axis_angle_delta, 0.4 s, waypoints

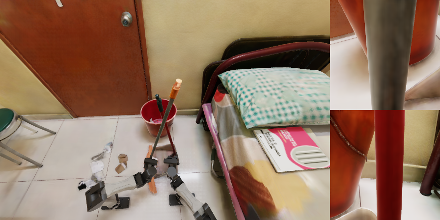R 292 -213 173, 98 -21 -2, -20 -96 20, 17. L 269 -10 142, 95 -10 -29, -16 -97 -21, 15. Camera -86 -115 1209, 62 -3 -78, -5 -100 0

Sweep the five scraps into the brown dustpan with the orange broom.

right position: -0.1 2.3 0.2; rotation: -0.59 0.75 0.29 0.6; gripper: 0.0
left position: -0.6 0.8 -1.9; rotation: 0.82 0.56 0.14 4.2; gripper: 0.0
